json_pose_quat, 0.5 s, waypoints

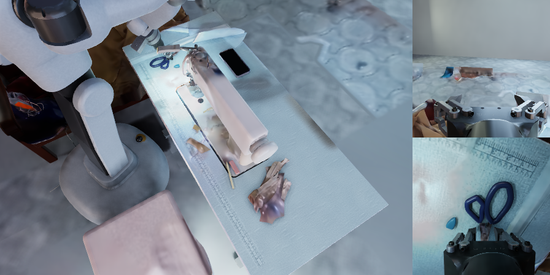R 418 -40 13, 39 4 -92, 2 100 5, 34. L 536 218 202, 95 -14 -29, -15 -99 -1, 102. Camera -165 -776 945, 35 31 -89, 65 -76 -1
{"right": {"position": [0.418, -0.040, 0.013], "rotation": [0.197, 0.013, 0.980, 0.023], "gripper": 0.034}, "left": {"position": [0.536, 0.218, 0.202], "rotation": [0.041, 0.800, -0.061, 0.595], "gripper": 0.102}}

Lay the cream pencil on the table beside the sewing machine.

{"right": {"position": [0.408, -0.042, 0.031], "rotation": [0.196, 0.011, 0.980, 0.023], "gripper": 0.039}}
